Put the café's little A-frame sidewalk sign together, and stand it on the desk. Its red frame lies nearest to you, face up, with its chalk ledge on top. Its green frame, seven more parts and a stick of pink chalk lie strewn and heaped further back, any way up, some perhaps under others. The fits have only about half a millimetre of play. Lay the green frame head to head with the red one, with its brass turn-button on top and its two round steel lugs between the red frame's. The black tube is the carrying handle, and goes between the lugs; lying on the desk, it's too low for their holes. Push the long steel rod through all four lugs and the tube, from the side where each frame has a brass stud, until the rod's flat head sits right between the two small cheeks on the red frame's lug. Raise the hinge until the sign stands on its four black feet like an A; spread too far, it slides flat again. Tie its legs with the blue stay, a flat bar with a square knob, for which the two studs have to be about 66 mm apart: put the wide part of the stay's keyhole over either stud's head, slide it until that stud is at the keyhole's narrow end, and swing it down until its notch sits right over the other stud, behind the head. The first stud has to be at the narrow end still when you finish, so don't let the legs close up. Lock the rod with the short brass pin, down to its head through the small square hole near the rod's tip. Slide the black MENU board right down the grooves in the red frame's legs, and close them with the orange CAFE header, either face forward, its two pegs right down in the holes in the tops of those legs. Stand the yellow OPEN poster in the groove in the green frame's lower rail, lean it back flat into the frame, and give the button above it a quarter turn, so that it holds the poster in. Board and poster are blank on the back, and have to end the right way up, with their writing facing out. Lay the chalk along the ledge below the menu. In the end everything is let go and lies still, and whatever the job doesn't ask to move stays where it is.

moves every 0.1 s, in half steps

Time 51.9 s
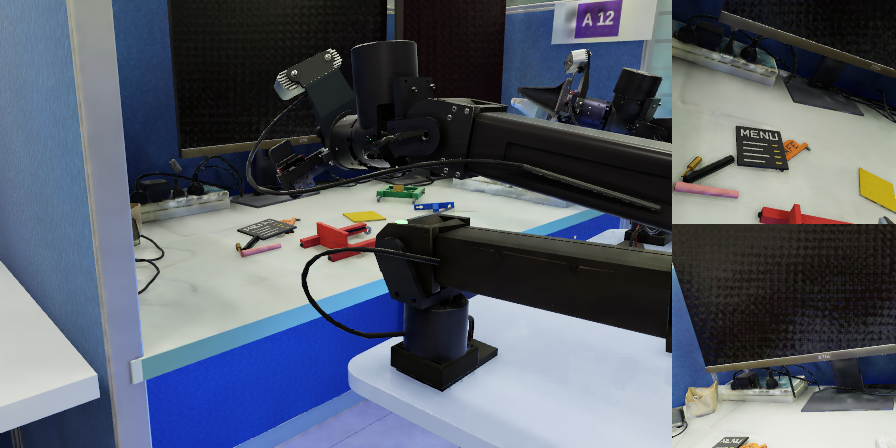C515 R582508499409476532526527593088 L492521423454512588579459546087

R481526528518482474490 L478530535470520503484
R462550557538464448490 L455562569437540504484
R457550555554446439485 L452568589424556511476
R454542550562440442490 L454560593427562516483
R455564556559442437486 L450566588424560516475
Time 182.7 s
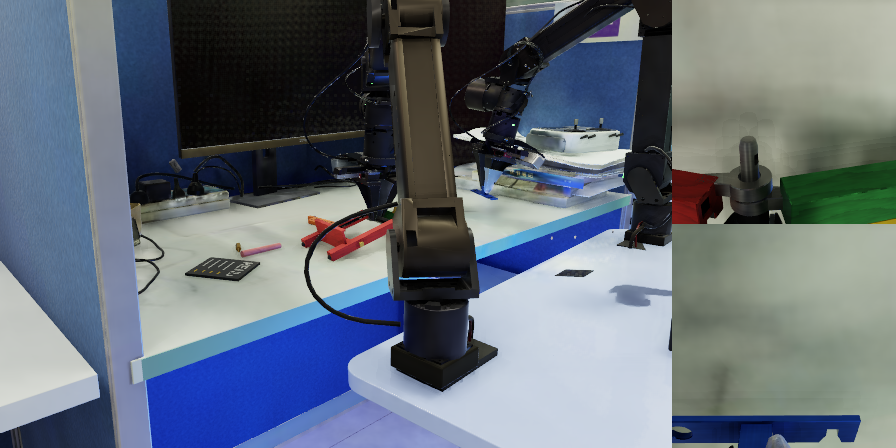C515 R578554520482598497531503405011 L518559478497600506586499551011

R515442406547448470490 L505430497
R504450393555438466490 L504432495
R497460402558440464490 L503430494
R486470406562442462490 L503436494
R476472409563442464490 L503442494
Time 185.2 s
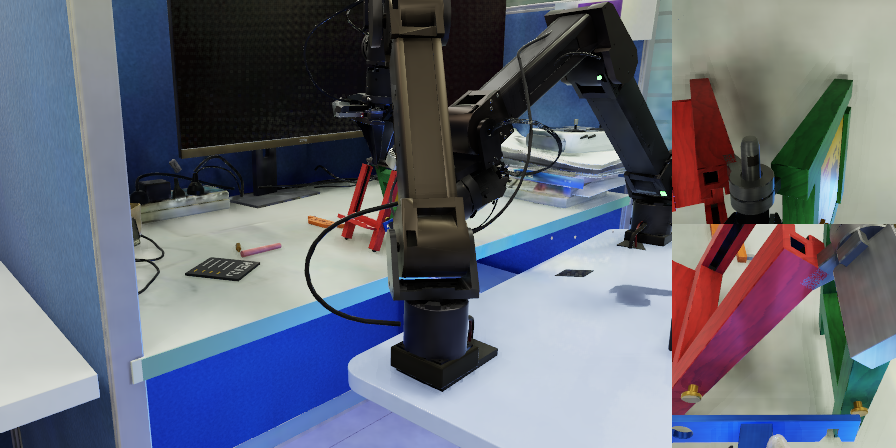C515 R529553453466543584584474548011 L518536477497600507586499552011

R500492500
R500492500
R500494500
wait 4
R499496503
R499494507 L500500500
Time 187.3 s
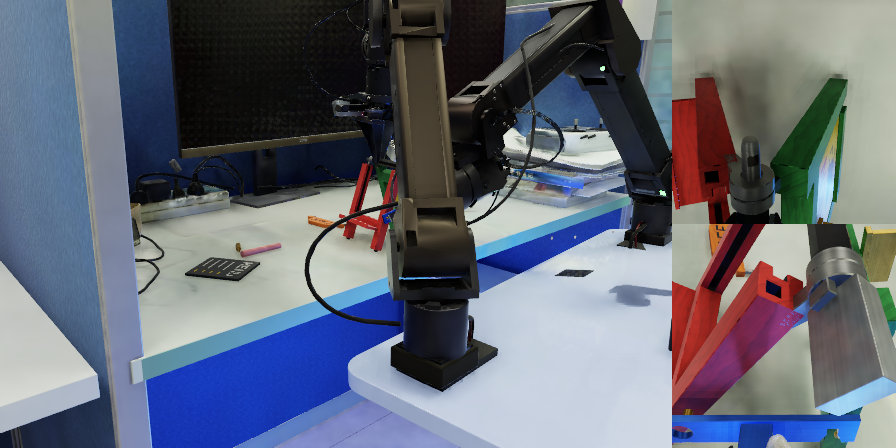C515 R529550455464543583584475549011 L518536477497600507586499552010

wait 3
R500502500
R502504499501500502490
R502504499
R503504496
R502504495
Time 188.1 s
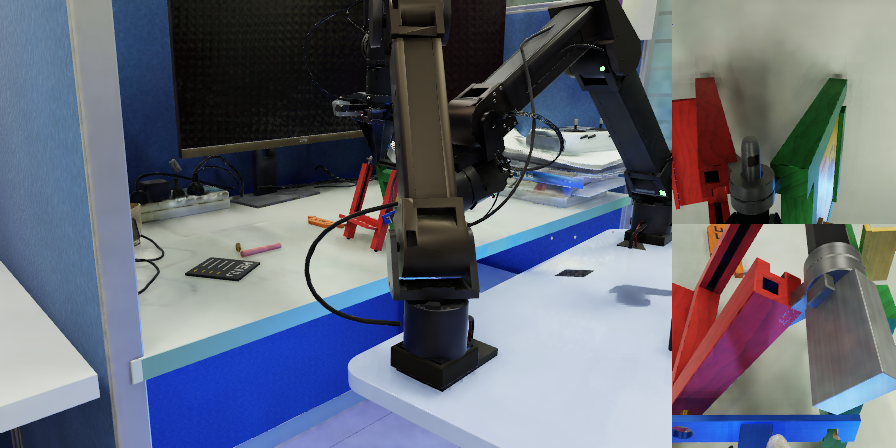C515 R529550455464542583584476549011 L518536477497600507586499552010

R502506495
R503506496
R503506496
R501504497
R501504497
R501504497
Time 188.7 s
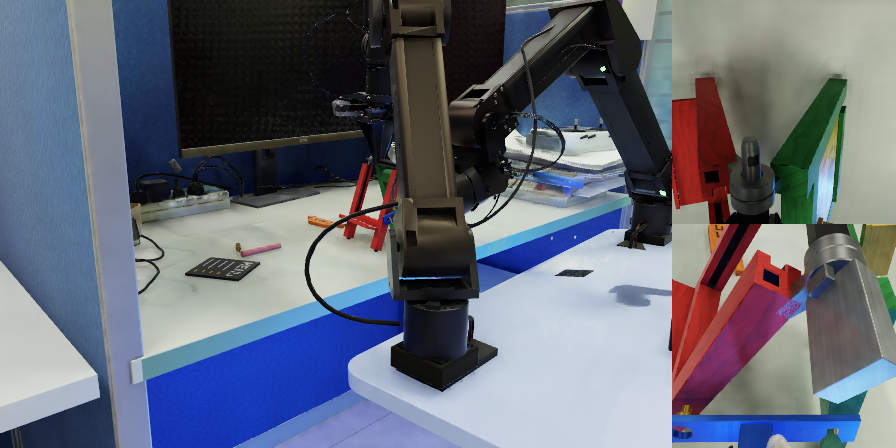C515 R529551455464542583584476549011 L518536477497600507586499552010

R501502497
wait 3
R497500504
R495498507
R493498508
R493496508
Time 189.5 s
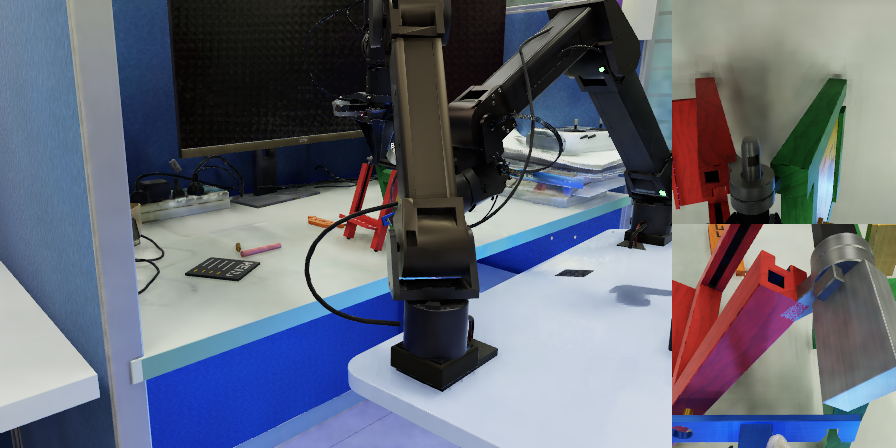C515 R528551455464542583584476549011 L518536477497600507586499552010

R497496506
R497498506
R498498505
R497496504
R497496504
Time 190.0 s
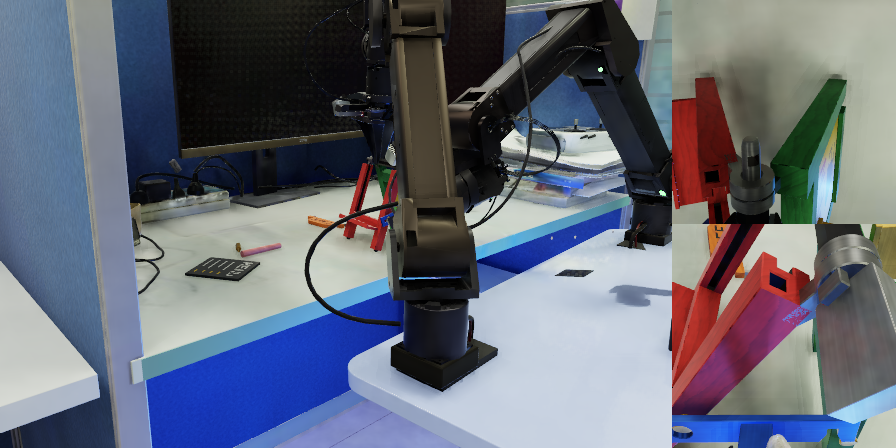C515 R528551456464542583584475549011 L518536477497600507586499552010

R497498504
R497498504
hold
hold
R501500502
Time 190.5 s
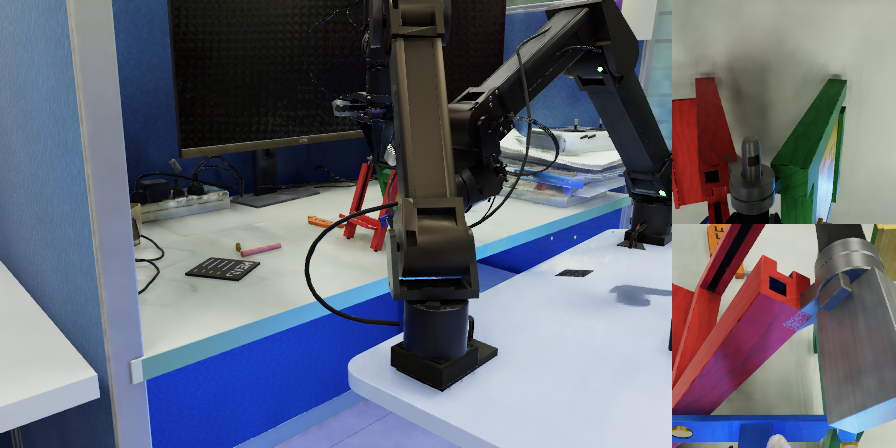C515 R528552456464542583584475549011 L518536477497600507586499552010

hold
hold
R498502501505498504490
R500504500511498508490
R498502501516496512490
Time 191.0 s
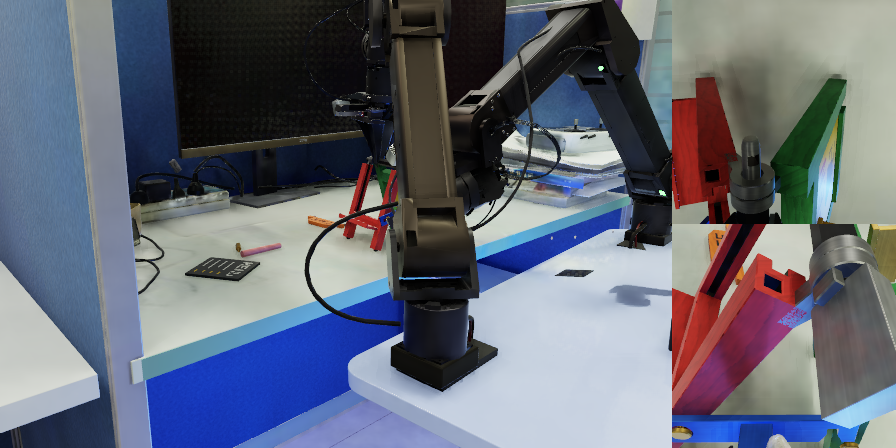C515 R528552457462538584584476549011 L518536477497600507586499552010

R498502501518496513490
R496502502520496512490
R498502501520494512490
R498500501514496509490
R497500499506498503490
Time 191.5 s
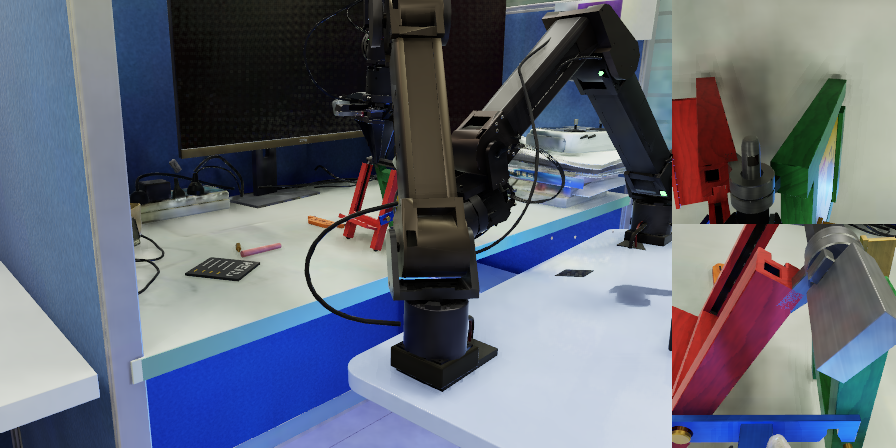C515 R528552457457526586584477549011 L518536477497600507586499552010

hold
hold
hold
R500502500503502501490
hold
R504502503503504501490
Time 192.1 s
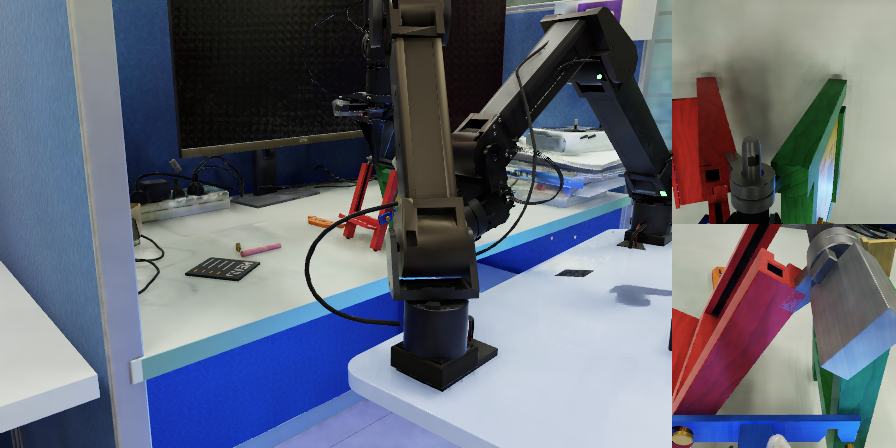C515 R528552457457525587585477548011 L518536477497600507586499552011

R501502502504504503490
R504502503
R505500504
R506498503
R506498503
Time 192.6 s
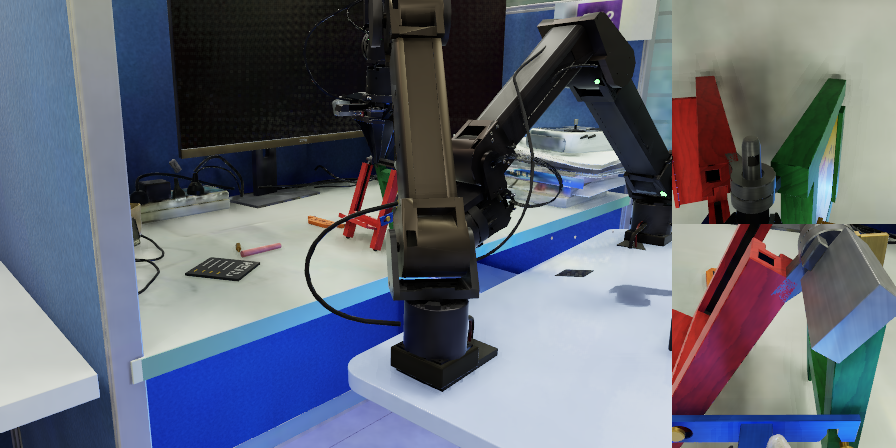C515 R528552457458523588585477547011 L518536477497600507586498552011

R505496504
R505496504
R505496504
R506496503
R504496503
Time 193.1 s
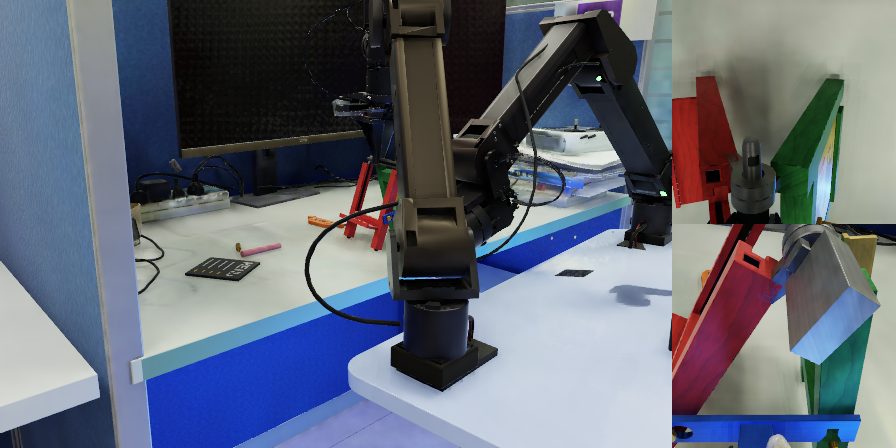C515 R529552458458522588585477547011 L519535478498600508586498552011

hold
hold
hold
R502500504496500500490
R503502505
R499504503495498503490
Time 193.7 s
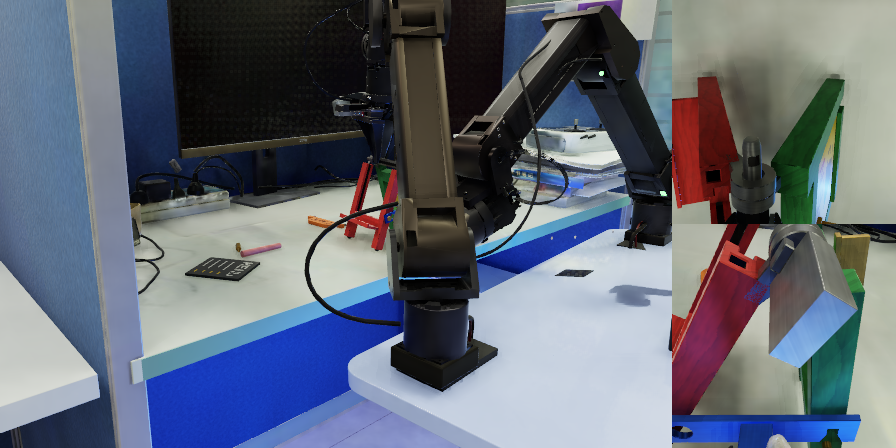C515 R530552458457523587585478548011 L519535478498600507586498552011

R499504503495498503490
R499502503495498503490
R500502504492498502490
R500504504493498504490
R499504503494500506490
